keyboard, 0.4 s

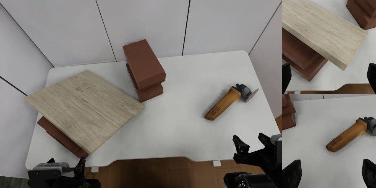R 280 590 142, -13 57 81, 99 10 9, 76. L -299 587 80, 2 58 81, 100 -6 2, 100. Camera 859, -9 88 47, 99 10 0

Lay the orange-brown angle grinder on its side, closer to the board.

R> d10 f8 w48 k12 e9 j6 x1
